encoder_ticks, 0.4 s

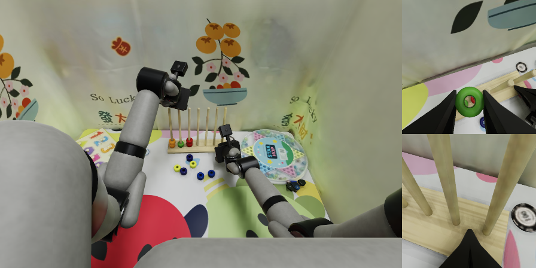R joints 1 -5 -13 -72 -8 16 -6, 627 -24 22, 80 30 -52, 35 -94 0, 0. L joints -14 10 -8 -113 8 75 -11, 639 124 247, 66 -24 -71, -34 -94 0, 27. Torso joints 690. Base. Camera 67 60 668, 70 0 -71, 0 -100 1
2057,1991,1899,1227,1953,2225,1975,0,1883,2161,1957,768,2137,2905,1918,27,690,0,0,2048

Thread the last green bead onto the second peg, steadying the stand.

2060,1994,1899,1228,1954,2223,1977,0,1885,2172,1960,773,2137,2889,1916,22,690,0,0,2048
